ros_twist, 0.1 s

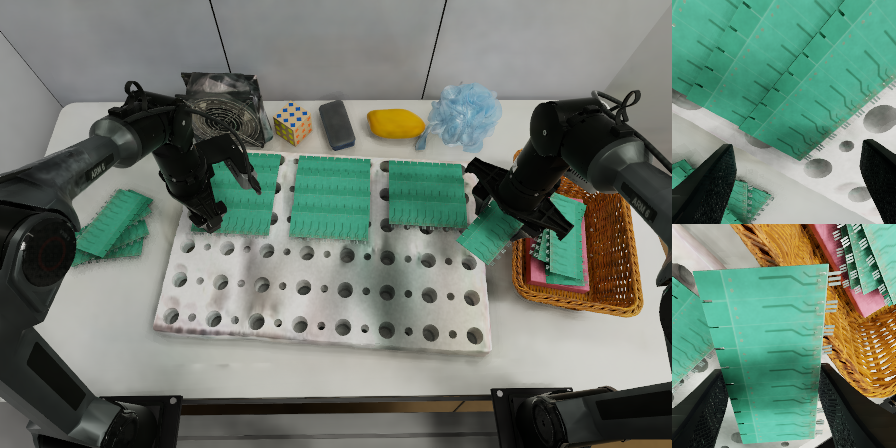R 285 -263 129, -1 0 -100, -72 -69 1, 60. L 344 225 82, -4 5 -100, -80 -60 0, 80. Camera -17 2 730, 45 -1 -89, -2 -100 0

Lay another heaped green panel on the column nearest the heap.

right_twist: {linear: {x: 0.005, y: 0.170, z: -0.052}, angular: {x: 0.03, y: -0.14, z: -1.15}}
right_gripper: {position: 0.055}
left_twist: {linear: {x: 0.019, y: 0.270, z: -0.020}, angular: {x: 0.07, y: -0.01, z: 0.88}}
left_gripper: {position: 0.080}
